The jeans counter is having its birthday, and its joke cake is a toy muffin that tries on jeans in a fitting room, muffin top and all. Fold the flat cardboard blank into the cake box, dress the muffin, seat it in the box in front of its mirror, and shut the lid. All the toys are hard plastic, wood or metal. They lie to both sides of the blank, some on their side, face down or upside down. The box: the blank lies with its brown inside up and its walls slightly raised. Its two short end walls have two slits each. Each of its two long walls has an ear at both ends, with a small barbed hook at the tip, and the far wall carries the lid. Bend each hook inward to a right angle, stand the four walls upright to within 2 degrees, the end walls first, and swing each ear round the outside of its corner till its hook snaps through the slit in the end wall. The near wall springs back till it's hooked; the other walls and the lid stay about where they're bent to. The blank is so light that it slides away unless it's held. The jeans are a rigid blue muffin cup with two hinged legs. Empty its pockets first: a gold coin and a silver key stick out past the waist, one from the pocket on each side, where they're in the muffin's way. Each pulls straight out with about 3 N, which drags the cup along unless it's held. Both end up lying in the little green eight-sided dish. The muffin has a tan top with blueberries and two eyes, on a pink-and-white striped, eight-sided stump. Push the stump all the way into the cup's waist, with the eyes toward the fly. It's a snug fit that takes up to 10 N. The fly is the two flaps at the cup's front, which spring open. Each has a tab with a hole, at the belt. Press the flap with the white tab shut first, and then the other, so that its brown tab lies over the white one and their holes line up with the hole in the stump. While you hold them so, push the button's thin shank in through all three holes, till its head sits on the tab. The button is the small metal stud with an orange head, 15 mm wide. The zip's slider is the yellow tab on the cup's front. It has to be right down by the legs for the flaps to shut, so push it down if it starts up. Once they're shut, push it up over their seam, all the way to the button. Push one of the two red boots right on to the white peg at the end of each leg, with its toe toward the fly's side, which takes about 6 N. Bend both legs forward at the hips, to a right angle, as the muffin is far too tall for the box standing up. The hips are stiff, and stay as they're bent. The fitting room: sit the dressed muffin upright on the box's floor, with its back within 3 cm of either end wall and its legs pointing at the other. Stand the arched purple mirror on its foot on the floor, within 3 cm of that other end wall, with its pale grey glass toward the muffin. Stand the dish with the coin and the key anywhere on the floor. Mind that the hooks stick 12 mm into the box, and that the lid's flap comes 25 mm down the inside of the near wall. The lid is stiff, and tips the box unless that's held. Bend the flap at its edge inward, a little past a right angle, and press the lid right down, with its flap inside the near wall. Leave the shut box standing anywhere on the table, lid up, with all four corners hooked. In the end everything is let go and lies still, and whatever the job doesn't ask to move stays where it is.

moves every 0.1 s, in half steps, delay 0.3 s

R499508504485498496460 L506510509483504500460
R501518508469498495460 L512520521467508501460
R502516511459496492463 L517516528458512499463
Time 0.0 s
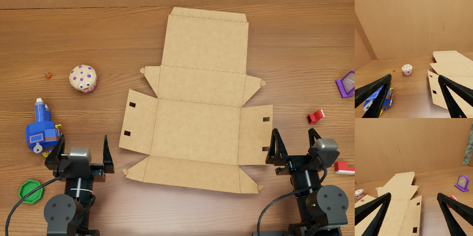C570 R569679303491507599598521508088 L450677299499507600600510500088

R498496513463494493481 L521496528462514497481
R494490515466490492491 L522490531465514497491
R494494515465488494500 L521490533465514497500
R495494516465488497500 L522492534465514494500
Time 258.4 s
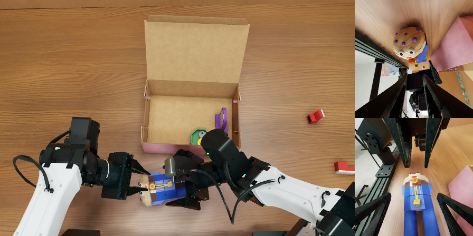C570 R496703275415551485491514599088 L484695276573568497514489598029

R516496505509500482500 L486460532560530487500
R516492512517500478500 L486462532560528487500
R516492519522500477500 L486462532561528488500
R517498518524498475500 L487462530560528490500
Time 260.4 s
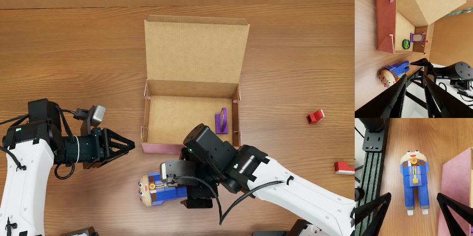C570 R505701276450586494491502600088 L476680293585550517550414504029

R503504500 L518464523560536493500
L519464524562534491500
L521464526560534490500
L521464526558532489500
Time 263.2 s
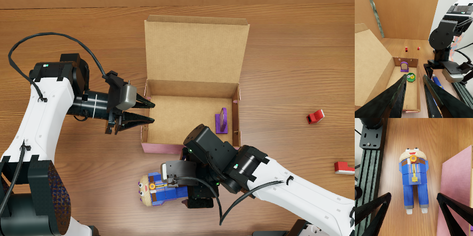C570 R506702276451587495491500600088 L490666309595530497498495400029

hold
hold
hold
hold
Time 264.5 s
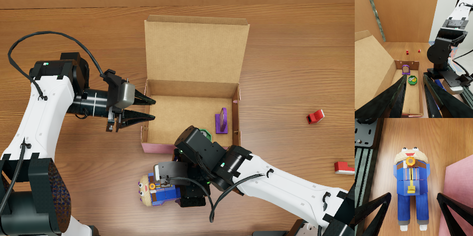C570 R501709277451587494487500599088 L490665310596527497498498400029

R490514493
R490516493
R490518493
R495512494
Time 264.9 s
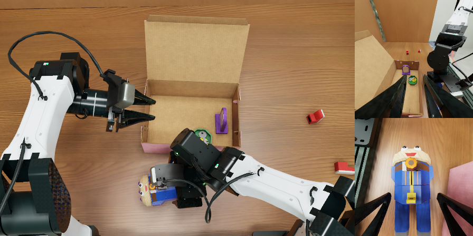C570 R499712277451587493485500599088 L490665310596527497498498400029

R498508496
hold
hold
hold
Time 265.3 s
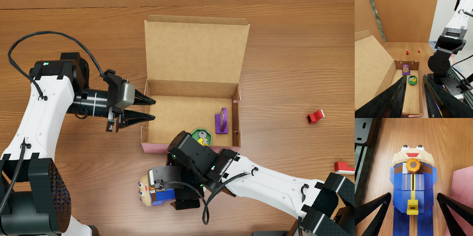C570 R498714276451587492483500599088 L490665310596527497498498400029

R498502499501500498460
R500500500501500498460
R500500500501500498460
R499500502501502498460
R500500503501502498460
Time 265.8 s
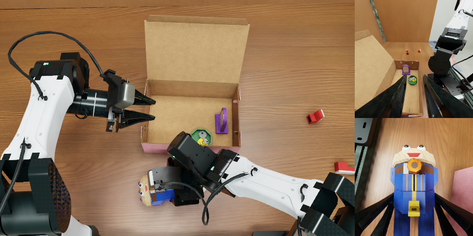C570 R498715276451587492483500599067 L490665310596527497498498400029

R500500503501500498460
hold
hold
hold
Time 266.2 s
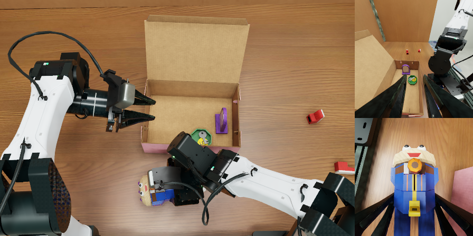C570 R498715276451587492483500599066 L490665310596527497498498400029

hold
R499470502 L500500500500500500540
R499442502 L500500500498500499540
R511416506500502507490 L500500500498500499537
R519396512500504520490 L500500500500500500519
R508386519503504530490 L502498501500500500509
R513382522501506538490
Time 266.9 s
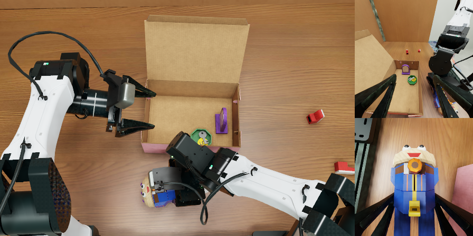C570 R501714274457590489484504599066 L490665309596527497498497400074

R519384514497504540490
R527384510498504543490
R513404502499500539490
R516406502500500540490
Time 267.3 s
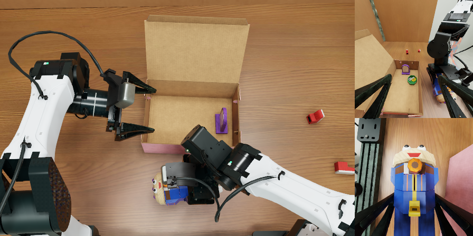C570 R509704276455589491491505599066 L490665310596527497498497400087

R526408499499504539490
R536398505499508542490
R516412502503502540490
R506416519505502544490
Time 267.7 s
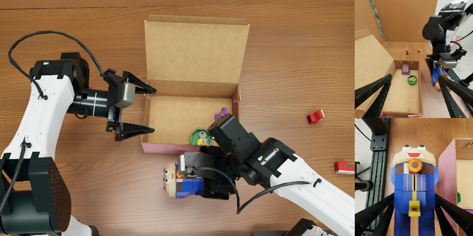C570 R516694278447584493498507600066 L490665310596527497498497400087

R503414540507506548490
R502414541508506546490
R485418551510496547490
R468420566514488548490
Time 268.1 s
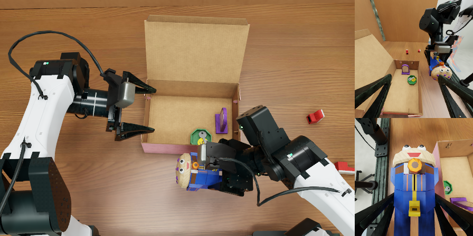C570 R523688281439579498507509599066 L490665310596527497498497400087

R462424581516486549490
R466428562515486544490
R467430551515486541490
R465428547516486539490
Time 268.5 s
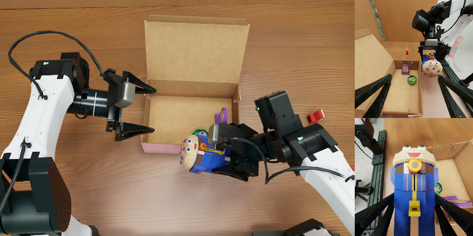C570 R524685290430572501512510599066 L490665310596527497498497400087

R467430548517486538490
R472432541515486536490
R477432535517488535490
R477430530515488534490
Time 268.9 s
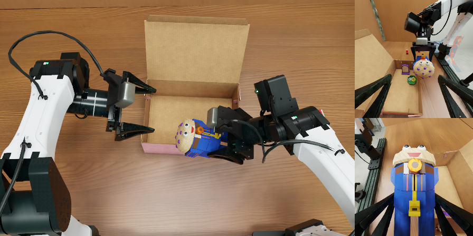C570 R521685299425566500509510599066 L490665310596527497498497400087

R479430529516490532490
R479430529515490531490
R480432527515490531490
R481432526515490531490
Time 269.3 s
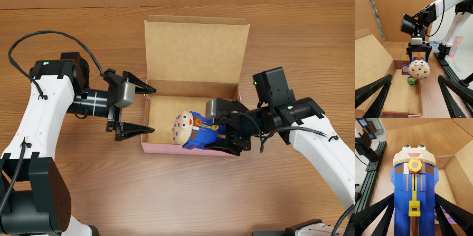C570 R520685303422562500507509599066 L490665310596527497498497400087

R482432521515490531490
R485430516514490528490
R485430514514492528490
R486430512512492527490
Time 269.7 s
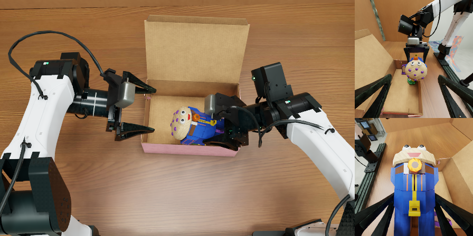C570 R519685306420560499506509599066 L490665310596527497498497400087

R487434510512492527490
R488434509512492527490
R488442503509492524490
R487454498507492520490
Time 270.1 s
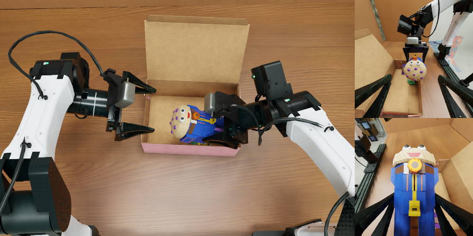C570 R519684307419559500505508600066 L490665310596527497498497400087

R488464493504494515490
R493474492503496510490
R496480495502496507490
R498486496
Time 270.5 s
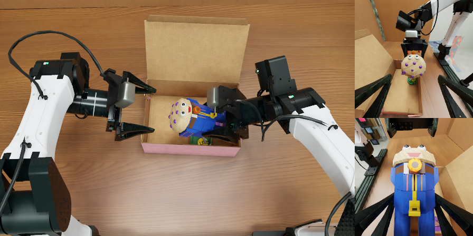C570 R518679309416554500503505600066 L490665310596527497498497400087

R500494497
hold
R501504498
R503504500
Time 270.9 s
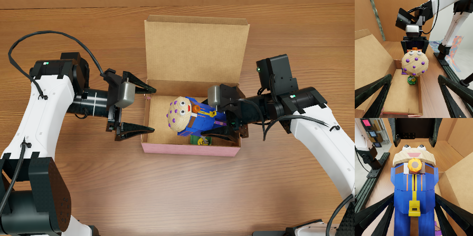C570 R517676308413550499501503600066 L490665310596527497498497400087

R503504500
R502504501
hold
hold
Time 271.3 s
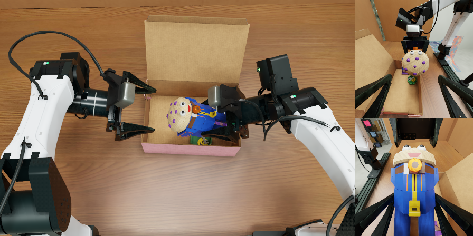C570 R517676308413550499501503600066 L490665310596527497498497400087

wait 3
L522506497502498501500
L544510495
L543510479486496499500
L538514476471494499500
L532520481471494499500
